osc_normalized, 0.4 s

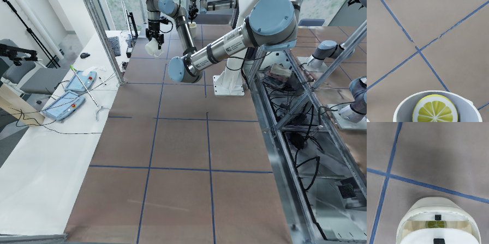R 338 -860 176, 2 -4 -100, 97 25 1, 2. L 604 70 411, 9 12 -99, -81 59 0, 81. Camera 378 1118 1024, 2 -56 -83, -100 -3 0

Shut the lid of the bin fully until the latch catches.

[-0.005, 0.007, -0.032, 0.024, 0.008, 0.001, 0.96, 0.000, 0.000, 0.000, 0.000, 0.000, 0.000, -0.52]
